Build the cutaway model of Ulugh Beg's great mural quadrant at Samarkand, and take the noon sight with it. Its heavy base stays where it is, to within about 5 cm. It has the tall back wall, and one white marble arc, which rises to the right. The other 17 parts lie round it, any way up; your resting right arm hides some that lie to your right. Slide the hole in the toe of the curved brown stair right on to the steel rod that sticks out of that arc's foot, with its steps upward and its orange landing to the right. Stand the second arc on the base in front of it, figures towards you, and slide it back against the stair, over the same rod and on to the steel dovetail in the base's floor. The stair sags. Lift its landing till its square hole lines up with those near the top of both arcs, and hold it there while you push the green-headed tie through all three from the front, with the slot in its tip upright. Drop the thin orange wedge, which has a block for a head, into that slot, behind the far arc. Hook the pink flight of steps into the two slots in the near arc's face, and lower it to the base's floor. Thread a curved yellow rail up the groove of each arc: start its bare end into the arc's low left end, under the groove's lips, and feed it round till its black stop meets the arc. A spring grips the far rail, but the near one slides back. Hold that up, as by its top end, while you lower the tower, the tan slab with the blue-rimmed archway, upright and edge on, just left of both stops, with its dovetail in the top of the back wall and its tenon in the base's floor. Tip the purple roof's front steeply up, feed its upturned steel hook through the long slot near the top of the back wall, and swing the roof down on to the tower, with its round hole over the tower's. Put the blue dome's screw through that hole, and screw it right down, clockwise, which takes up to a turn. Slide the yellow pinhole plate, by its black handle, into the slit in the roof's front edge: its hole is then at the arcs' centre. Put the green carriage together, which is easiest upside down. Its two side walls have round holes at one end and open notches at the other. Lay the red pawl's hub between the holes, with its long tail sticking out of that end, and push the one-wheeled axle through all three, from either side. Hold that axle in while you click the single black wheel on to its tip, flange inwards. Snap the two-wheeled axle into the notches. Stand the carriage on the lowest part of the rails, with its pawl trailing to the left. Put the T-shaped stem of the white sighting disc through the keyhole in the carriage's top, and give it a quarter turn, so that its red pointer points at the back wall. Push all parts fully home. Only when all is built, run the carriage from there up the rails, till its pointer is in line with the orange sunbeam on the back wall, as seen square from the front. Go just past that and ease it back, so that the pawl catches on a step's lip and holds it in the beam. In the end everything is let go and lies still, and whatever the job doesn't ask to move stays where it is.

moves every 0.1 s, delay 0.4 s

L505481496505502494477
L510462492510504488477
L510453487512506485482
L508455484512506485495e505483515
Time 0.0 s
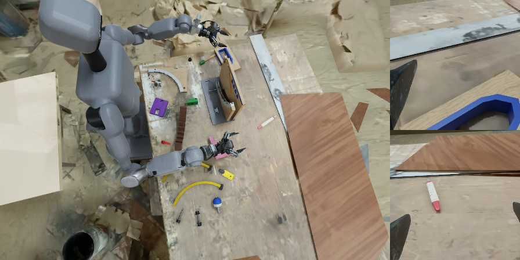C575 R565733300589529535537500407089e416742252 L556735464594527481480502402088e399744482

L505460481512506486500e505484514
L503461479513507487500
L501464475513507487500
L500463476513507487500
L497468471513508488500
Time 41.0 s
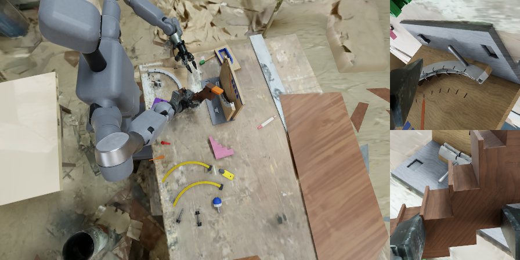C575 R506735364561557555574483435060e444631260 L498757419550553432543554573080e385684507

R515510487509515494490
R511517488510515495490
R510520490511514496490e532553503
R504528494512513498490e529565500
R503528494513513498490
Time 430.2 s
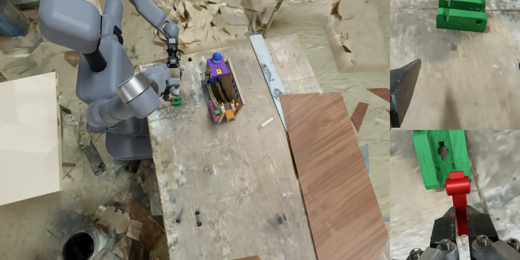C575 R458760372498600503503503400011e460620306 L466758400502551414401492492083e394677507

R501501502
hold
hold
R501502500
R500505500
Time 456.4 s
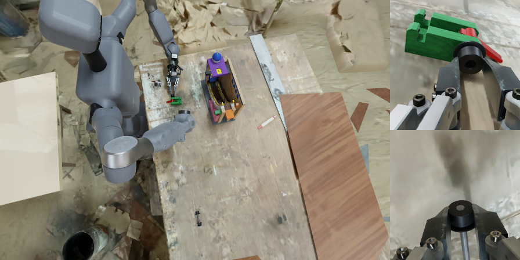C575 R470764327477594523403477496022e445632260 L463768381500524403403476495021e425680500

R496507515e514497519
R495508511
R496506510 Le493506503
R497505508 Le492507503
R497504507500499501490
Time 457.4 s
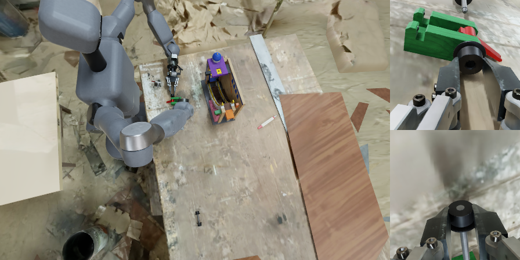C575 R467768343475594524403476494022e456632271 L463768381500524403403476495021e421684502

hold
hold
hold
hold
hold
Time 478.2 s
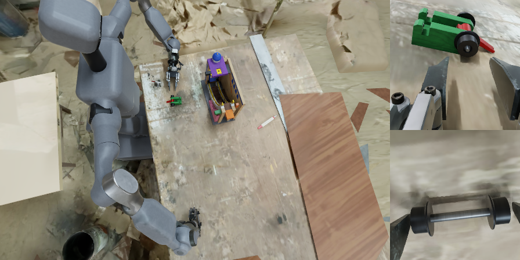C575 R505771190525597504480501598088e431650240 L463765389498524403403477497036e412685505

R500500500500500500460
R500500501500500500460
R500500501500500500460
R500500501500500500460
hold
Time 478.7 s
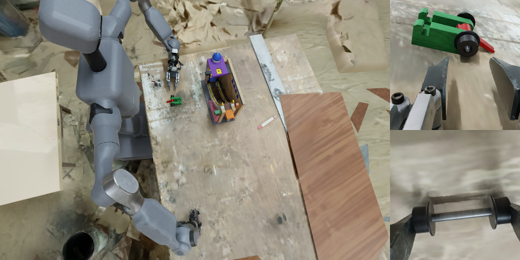C575 R505771190526597504480501598076e431650240 L463765389498524403403477497036e412685505

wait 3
R499489501 L497488516500505496500
R499478501 L493475532499510492500
R498477513498499502490 L497481539499509489500
R494483526497498504490 L494493536500507489500
R492488534498497505490 L491500534500505491500
R492491535499498504490 L496500520500502495500
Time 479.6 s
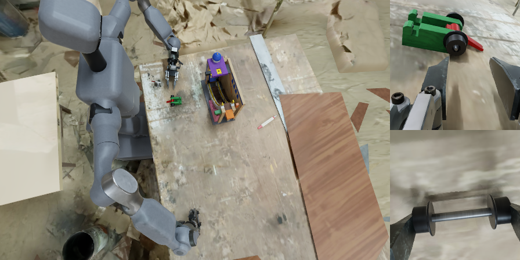C575 R504767190525597504480501598076e430647241 L460761394491523403402481505036e409684505

R493493536499499503490 L501501507
R492494538499500503490
R495495527
R497497527500500501490e502484514
R497499531499502500490e503482516 Le496505500
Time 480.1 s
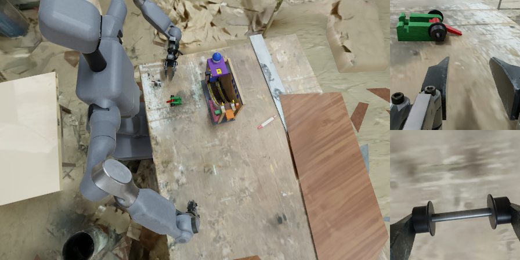C575 R501762205519598501478503597076e429635247 L456759406486524404401493512036e402683507

R496499537499502501490 Le496506500
R495499527
R499499527501501500490
R501500531500502500490e506487515
R501500540501502500490e509485520
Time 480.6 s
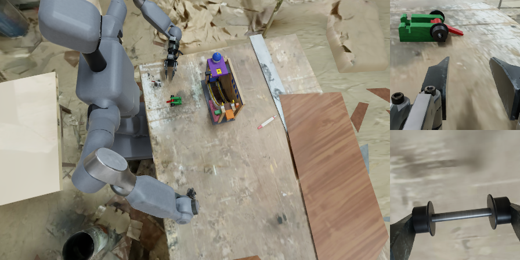C575 R499761220517599499481504598076e429627254 L457759406487524404401493512036e401683507

R500500526
R498502526500501501490
R500502531
R500502540501501500490
R500501528e509491517
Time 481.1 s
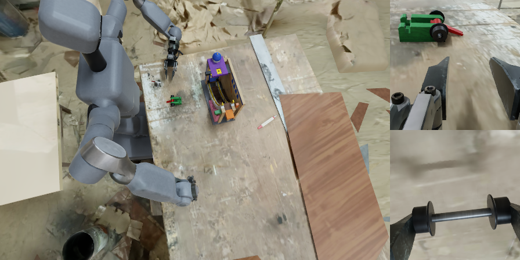C575 R498761235516599500484502599076e430622260 L457759406486524404401493512036e401684507

R500500528501500501490e511490520
R498501530500501501490
R498502537
R499502527500500501490
R499501528e509494516
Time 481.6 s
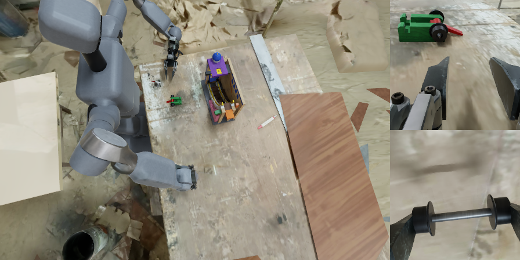C575 R498761249516599500488502599076e432618265 L457759406486524404401493512036e401684507

R498501532500500501490e509493519 Le497505500
R497501539500500502490 Le497505500
R498501526
R497500526
R496500531500499501490
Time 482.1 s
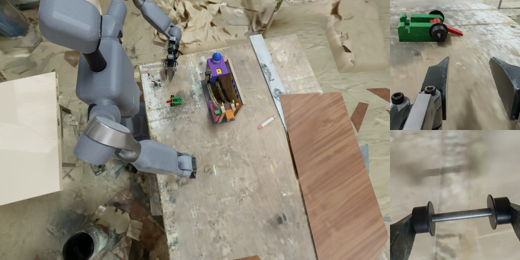C575 R497762264515599500490501600076e435615272 L456759406486524404401493513036e400684507

R496500540
R498500527500499501490
R496500527
R495499531500499502490
R494498539500498502490
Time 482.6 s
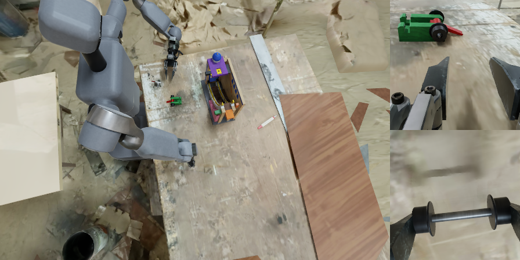C575 R496762280513599501491501600076e438612280 L457759406486524404401493512036e400685507

R497499526
R495499526499498501490
R494498531499498502490
R493497538499497502490
R495499526e501500503
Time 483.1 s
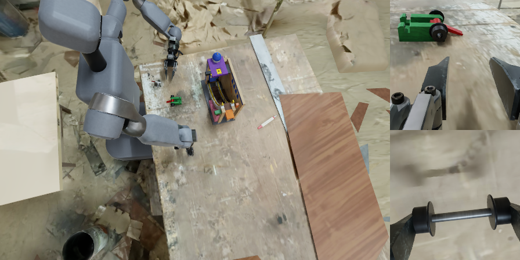C575 R493762294511599501490500599076e440610287 L457759406486524404401493512036e400685507

R495498526e501501498
R493497534501498501490
R492496539500497501490
R495498526
R495498526499498501490e505504495
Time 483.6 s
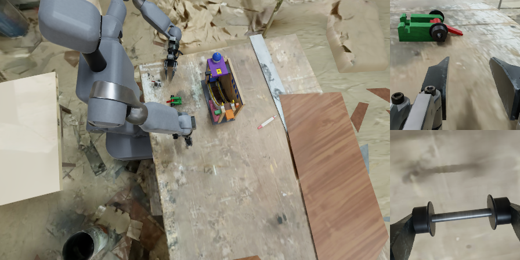C575 R490761307509600499489502599076e441609294 L457759406486524404401493512036e400685507

R494498531e506506492 Le497505500
R492497542501498501490 Le497505500
R495498528
R495498526e508505498
R493498531499499500490e511508495
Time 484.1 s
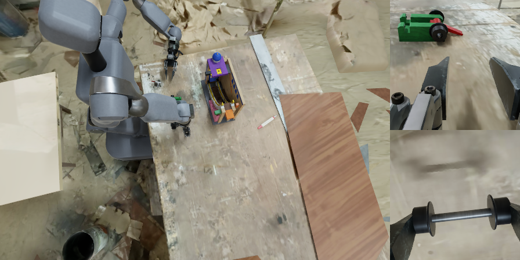C575 R487759322507600498488503599076e443609297 L456759406486524404401493513036e399685507

R491497542
R495498529
R496499527500499501490e513509499
R494499532e517513498
R491499542502501501490
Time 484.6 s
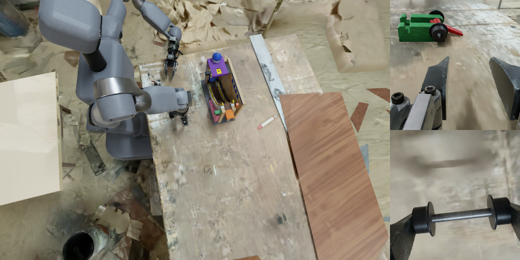C575 R483758337506600498487503599076e446611298 L457759406486524404401493512036e399686507

R494499529
R494501527500500501490e516513501
R493501531500502501490e521518499
R490502538502502502490
R493501529
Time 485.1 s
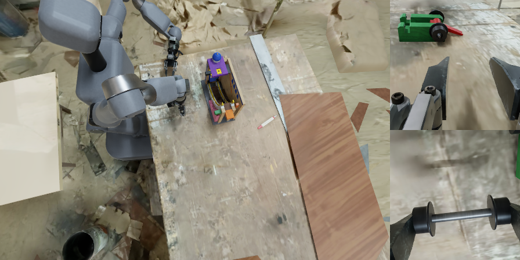C575 R479757351504600498487503599076e452614302 L457759406486524404401493512036e399686507

R495504521501501500490e517516500
R496506517e520521493
R493507517502501502490
R496506514
R498505510501501501490e513516496
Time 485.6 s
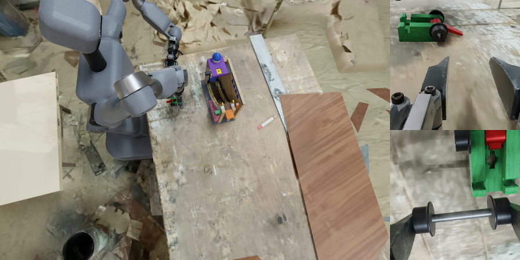C575 R476758363503600497491503600076e458619305 L457759406486524404401493512036e399686507

R498504509e514518492
R498503510
R498503510501501500490
R499503508e511515497
R499502506e512517493
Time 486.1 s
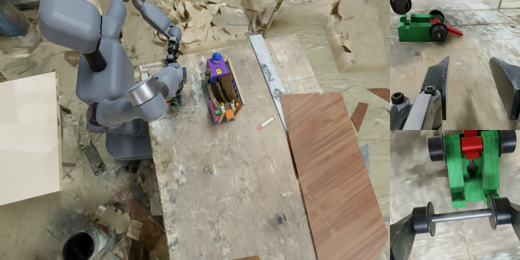C575 R473761368501600498492502600076e465626304 L457759406486524404401493512036e399686507

R499501506
R500500504
R502500502
R502499501
R502499501
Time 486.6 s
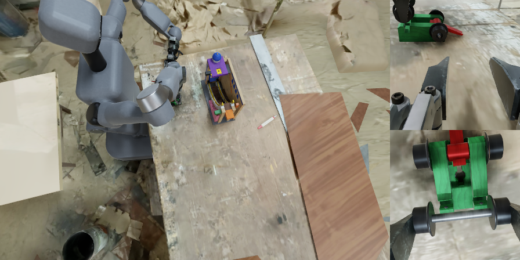C575 R472763371501600499493502600076e469632302 L457759406486524404401493512036e399686507

R502499501
R501499501
R501499501
R501500501
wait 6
R499501501
R498503501500500501490
R498502501e505508497
R498501500e504507496
hold
hold
hold
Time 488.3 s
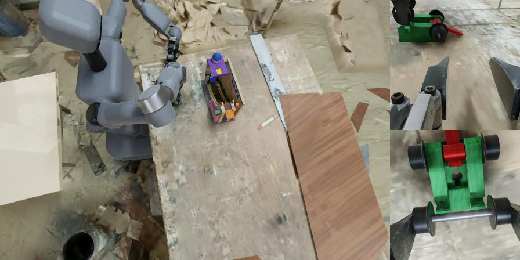C575 R472763371500600499493501600076e470633302 L457759406486524404401493512036e399686507

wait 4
R500502500
R499504499
R499505500
R499506500e507513495
R499506500e509516494
R498506501
R499506501
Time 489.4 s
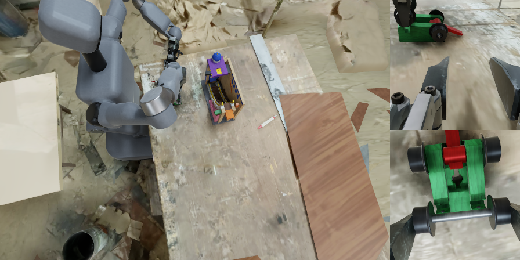C575 R472764371500600499493501600077e471636300 L457759406486524404401493512036e399686507

R500506501
R500506501e506512497
R500506500e507514496
R499506501
R499506501
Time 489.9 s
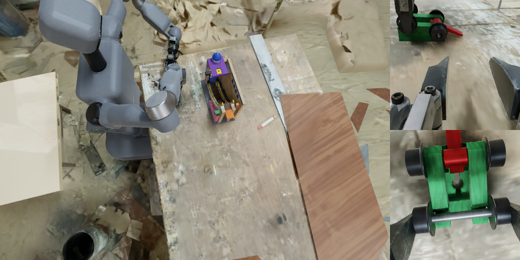C575 R472767371500600499493501600077e474640299 L457759406486524404401493512036e399686507

R499505501
R499503500
hold
hold
R499501500500500500514
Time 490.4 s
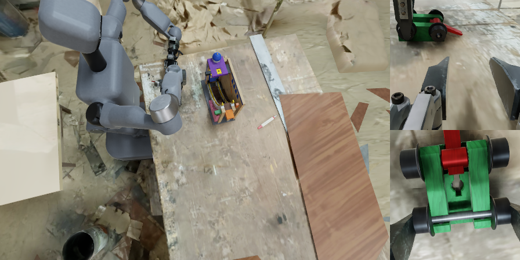C575 R472769371500600499493501600077e475644298 L457759406486524404401493512036e399686507

R499501500500500500512
R499500500500500500510
R500500501
hold
hold
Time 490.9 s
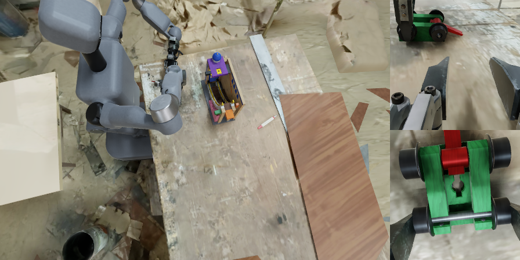C575 R472770371500600499493501600083e475644298 L457759406486524404401493512036e399686507

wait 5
R500493500
R500485500
R501475500
R500469500
R491465500e489487487
R482464499e488485488
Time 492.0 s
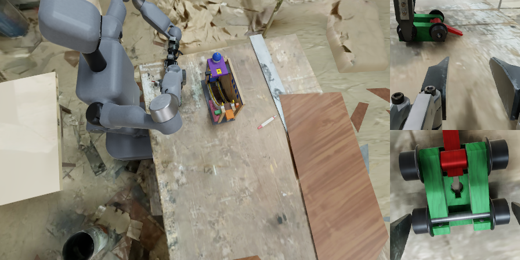C575 R471767371500600499494501600087e474642297 L457759406486524404401493512036e399686507

R486478500
R496492500
hold
hold
hold
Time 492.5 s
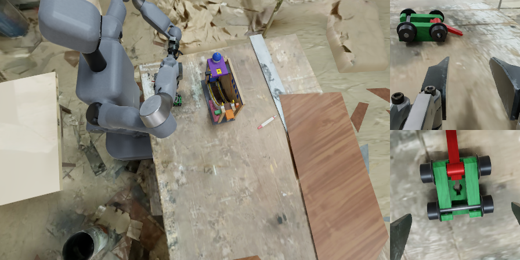C575 R467753371500600499493501600087e470637294 L457759406486524404401493512036e399686507

R500513499499500500484
R500524499499500500484
R498523499499500501488
R498519498
R499518500
R498517499
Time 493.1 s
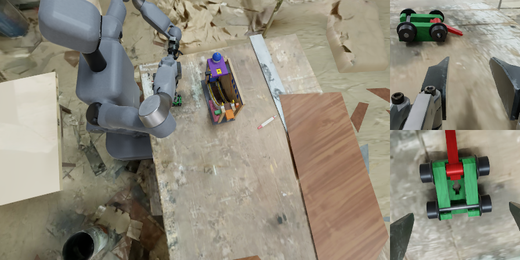C575 R467757371501600499493502600075e471637294 L457759406486524404401493512036e399686507

R499512499e507513499
R500510500e506513497
R499509501
R499508500
R499508500
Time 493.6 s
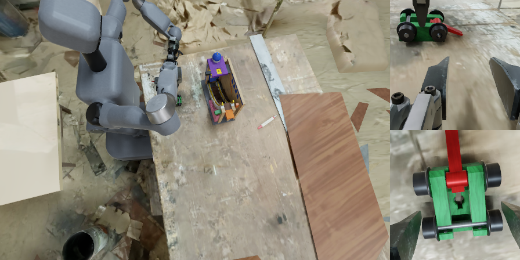C575 R467765371501600498493502600072e474642297 L457759406486524404401493512036e399686507

R499509500
R499508500e505511498
R499505500e504509497
R499502500
hold
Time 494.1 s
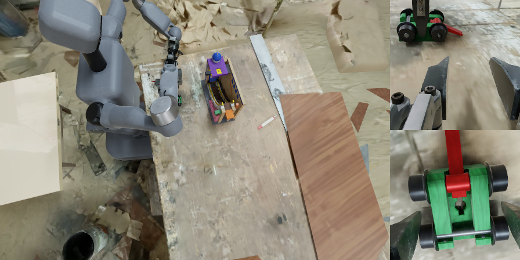C575 R467768371500600498493502600072e476645297 L457759406486524404401493512036e399686507

hold
hold
R500500500500500500460
R500500500500500500460
R500500500500500500460
R500500500500500500460
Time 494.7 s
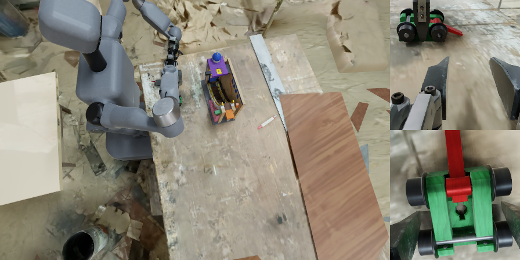C575 R467770371500600498493502600072e477648297 L457759406486524404401493512036e399686507

R500500500500500500460
R500500500500500500460
hold
hold
hold
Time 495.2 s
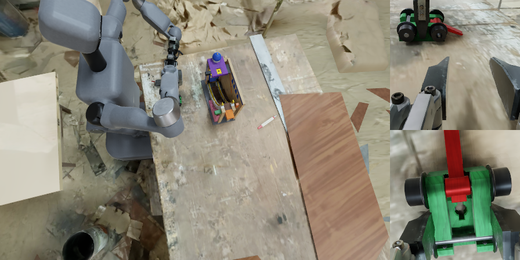C575 R467770371500600498493502600047e477647296 L457759406486524404401493512036e400686507

hold
R500491500 L513498493498501500540
R500483501 L526496486497502501540
R501484502 L524497488498502500540
R505487508507501500490 L525498491497500500524
R508489513513503501490 L530496489495499501512
R508491511511503501490 L524497490496499501500
R506494508510502501490 L521498492497498501500
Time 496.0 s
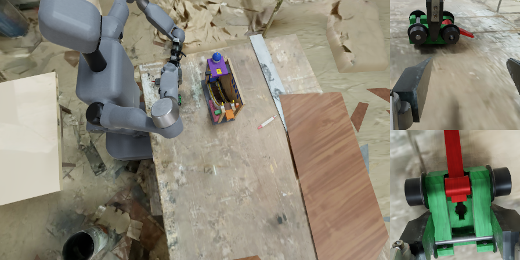C575 R467765371500600498494502600047e475647294 L463757402484521404401493515076e407688505

R505496508511502501490 L521498492496497501500
R505497506510503502490 L521497491496497501500e511513495
R503499504507502502490 L517499493497498501500e507513496
R505499505510502502490 L509499496
R506498506513503502490 L503500498
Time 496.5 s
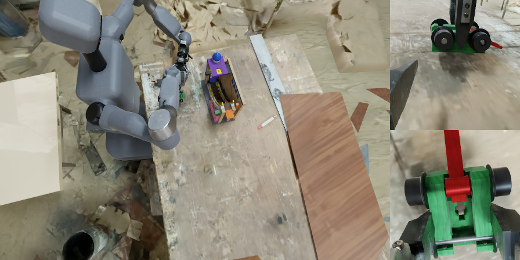C575 R471762376499598517498483598047e473649283 L475755397487513402401492512087e417691503

R505499503511504503490 L501500500
R504499503512503503490
R505498504514503503490
R502500501510503503490
R501500501512503503490
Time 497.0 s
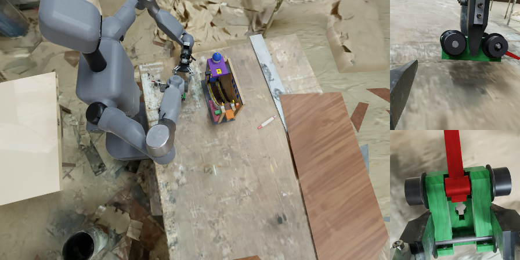C575 R473761379497594535503465594047e469655271 L479755396488511401401491511087e420694501

R500498503516504504490 Le496505501
R500498500518505504490 Le496505501
R498497500518505502490
R497499498510504502490
R496501498503502502490
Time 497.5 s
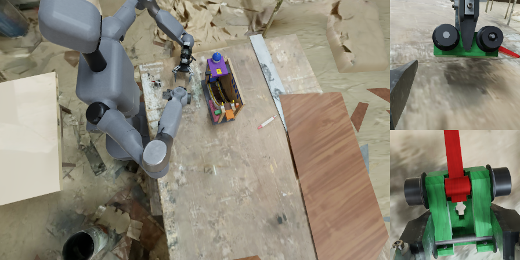C575 R476760380496583556509444583047e463663259 L479755396488511401401491511087e420695501

R498499501
R498499501e501496502
R499499501e501495502
hold
R499499502
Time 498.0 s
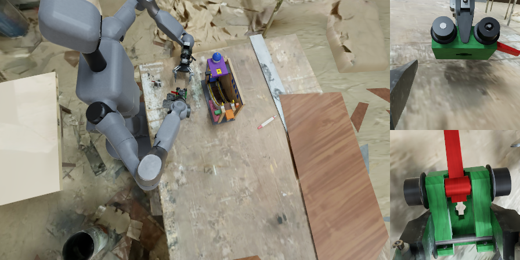C575 R475760380498573568514433573047e456669250 L479755396488510401401491511087e419696501

R499499502
R499498502
R499498502
R499499502
R499499502
R499499502
R499499501
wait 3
L499502489
L499503480
L496502476
L496502481
L497502485
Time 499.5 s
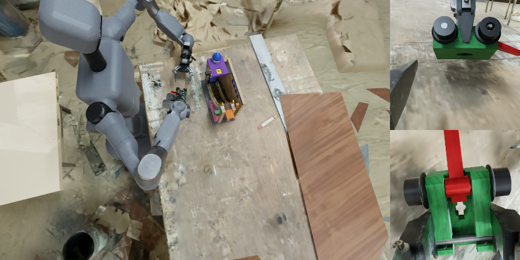C575 R475760380497573568514432572047e456668250 L480756395489511401401492510087e420696501

L497501487
L497501490
L497502491e500507499
L497502491e500508499
L498499490
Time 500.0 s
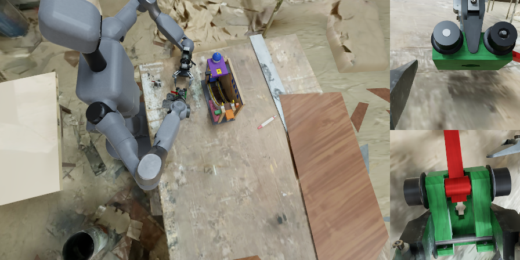C575 R475760380497573569514432572047e456668250 L479756386489511401401492511087e422697500

L499499491
L499499494
L499500497
hold
hold
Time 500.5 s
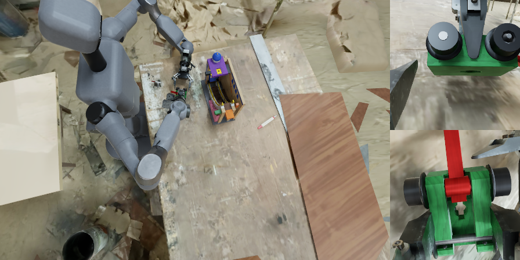C575 R475760380497573569514432572047e456668250 L478757383488511401401491511087e422699500

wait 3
L500499499500501500460
L500499500500501500460
L501500500500500500460
L501499501500500500460
L501499501500500500460
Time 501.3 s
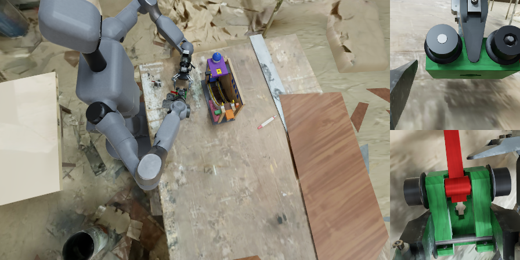C575 R475760380497573569514432572047e456668250 L478757382488511401401491511080e423699499

L501499501500500500460
hold
hold
hold
hold
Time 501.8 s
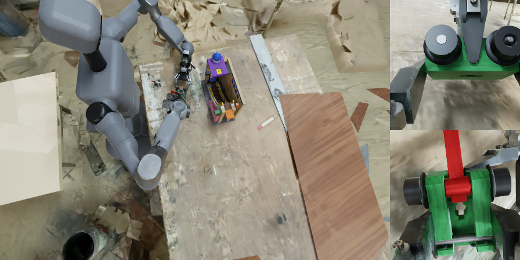C575 R475760380497573569514432572047e456668250 L478757382487511401401491512070e423699499

R501500500500499500514
R500500500500499500514
R500500500499500500513
R500500500499500500505
hold
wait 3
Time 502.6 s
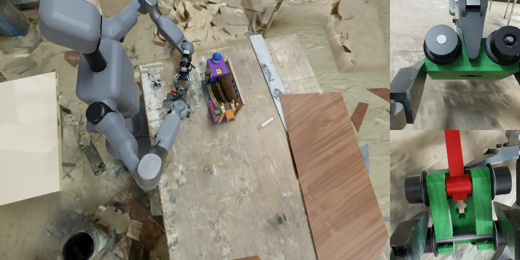C575 R475760380497573568514433573060e456668250 L478757382487511401401491512070e423699499

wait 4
R500493493
R500486486
R504480477499502499500
R505478471497502499500
R505481475497502499500
R507486474494503498500
R507491468491504498500
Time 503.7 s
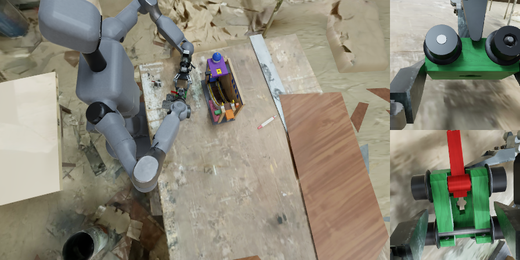C575 R475756375497574567514434574060e451667247 L478757382487511401401491512070e423699499

R508490465490504498500
R506493479494503499500
R505495479494503499500 L506498499504501496490
R504498469491505500500 L512496498508502493490
R507496463490506499500 L515493498510502491490e503492500
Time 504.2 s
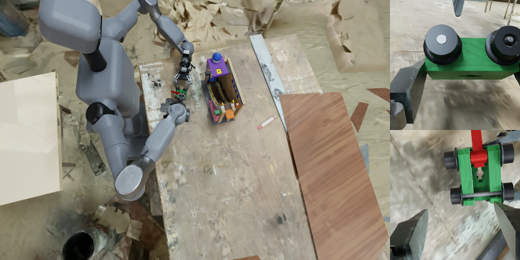C575 R478749360501582557516444581060e441664240 L478757382487511401401491512070e424699499

R505496479494503499500e489494496 L509495498506502494490e501497500
R503497479494503500500e491493497 L507495498505502494490
R502499469491504501500 L507498499508503493490
R504499462490506501500 L510494497509504491490
R504499478494504500500 L506495497505503494490
